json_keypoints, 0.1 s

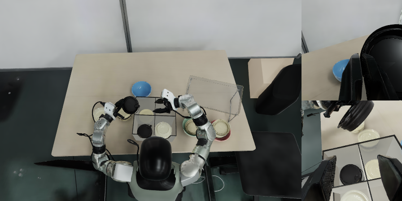R 315 11 262, 5 88 -47, 98 -14 -16, 52. L 352 186 249, 86 -51 4, -51 -86 -3, 4. Camera -122 11 1078, 50 3 -86, 5 -100 -1
{"right": {"points": [309.0, -94.6, 318.6, 279.9, 16.3, 268.0, 350.3, 6.1, 256.5]}, "left": {"points": [248.6, 247.2, 243.5, 345.3, 175.3, 248.3, 357.8, 196.3, 249.0]}}

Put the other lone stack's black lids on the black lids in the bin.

{"right": {"points": [306.8, -95.8, 317.0, 276.2, 21.1, 283.7, 345.4, 11.3, 264.7]}, "left": {"points": [249.7, 232.3, 244.9, 343.9, 158.7, 259.5, 354.7, 175.5, 260.6]}}
